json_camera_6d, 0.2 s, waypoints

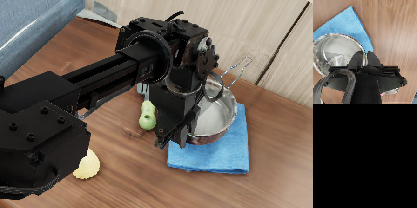R 29 36 642, -2 62 78, -55 65 -53, 9. Camera 579, 0 -62 -78
{"arm": {"position": [0.029, 0.036, 0.642], "rotation": [0.837, 0.437, -0.329, -0.546, 0.651, -0.526], "gripper": 0.009}}

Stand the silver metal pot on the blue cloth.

{"arm": {"position": [0.040, 0.048, 0.646], "rotation": [0.867, 0.400, -0.298, -0.499, 0.680, -0.538], "gripper": 0.000}}
